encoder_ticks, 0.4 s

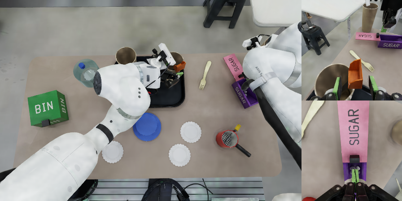R joints 38 21 -46 -106 17 121 -34, 618 -442 99, 0 0 -100, 37 -93 0, 0. L joints -45 25 7 -97 -83 158 92, 624 -115 183, 37 -75 -55, -88 -48 5, 56. Camera 314 -17 875, 25 1 -97, -1 -100 -1
2483,2288,1529,837,2239,3422,1656,0,1531,2333,2132,946,1104,3848,3092,56

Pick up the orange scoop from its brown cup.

2483,2288,1529,837,2239,3422,1656,0,1531,2332,2132,946,1104,3848,3092,2
